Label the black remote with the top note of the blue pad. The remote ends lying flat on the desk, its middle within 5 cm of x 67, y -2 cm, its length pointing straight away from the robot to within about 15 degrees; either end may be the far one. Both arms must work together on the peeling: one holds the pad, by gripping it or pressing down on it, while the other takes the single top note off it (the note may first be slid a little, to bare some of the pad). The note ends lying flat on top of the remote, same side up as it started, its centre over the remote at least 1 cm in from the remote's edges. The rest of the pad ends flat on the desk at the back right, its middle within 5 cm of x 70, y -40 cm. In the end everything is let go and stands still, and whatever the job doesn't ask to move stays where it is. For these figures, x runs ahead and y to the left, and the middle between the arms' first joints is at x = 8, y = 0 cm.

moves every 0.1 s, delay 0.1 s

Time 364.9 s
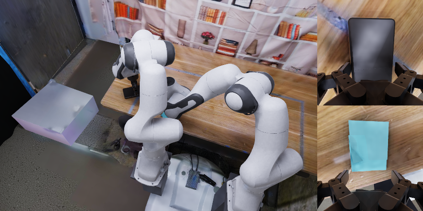C556 R511806434500600498576499435084e583670380 L459809488505598483525482405085e488663422

R500516505 L507503491509501502500
R500514505 L508503491510501502500
R499510505503499499500 L507502492509501502500
R499507505503499499500 L507502492509502501500
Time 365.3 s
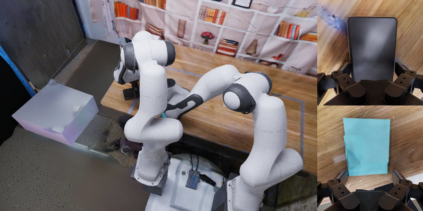C556 R511810434499600497576499435085e583672382 L460811485502599490526490404085e488661420

R499504505503498499500 L506501494507502501500
R499502505503498499500 L506500496506502500500
R500501505504499499500 L504499498505502500500
R500501505504499499500 L503499500504502500500
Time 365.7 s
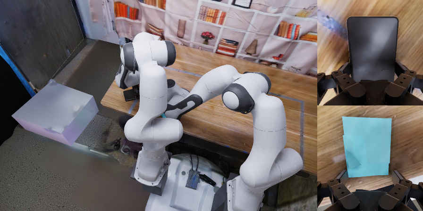C556 R511811434499600497576499435085e582673383 L461811483500600495526495404085e488660419

R500501504504499499500 L503499501503502500500
R500501503503499499500 L502499502503502500500
L502499503503502500500
L502499503503502500500
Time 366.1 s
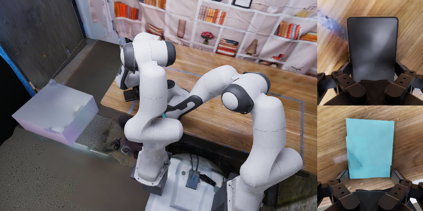C556 R511812435500600499577500437085e582673383 L461811482500600496526496404085e488660418

L502499502502502500500
L502499501
hold
hold
